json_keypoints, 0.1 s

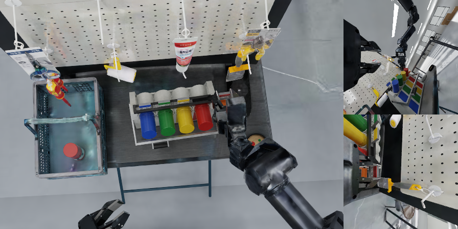R 640 -159 249, 86 9 -50, 11 -99 0, 34. L 328 145 262, 56 -78 26, 78 41 -46, 35. Camera 280 4 1603, 22 -1 -97, -4 -100 0
{"right": {"points": [536.8, -170.2, 308.6, 637.2, -132.4, 248.5, 643.0, -185.8, 248.6]}, "left": {"points": [260.4, 239.5, 230.9, 349.7, 156.7, 248.7, 306.5, 134.0, 274.3]}}

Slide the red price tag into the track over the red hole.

{"right": {"points": [537.0, -169.5, 305.8, 639.0, -148.3, 245.4, 641.2, -168.2, 245.4]}, "left": {"points": [260.3, 239.2, 230.6, 350.1, 156.7, 248.3, 306.4, 133.6, 274.2]}}
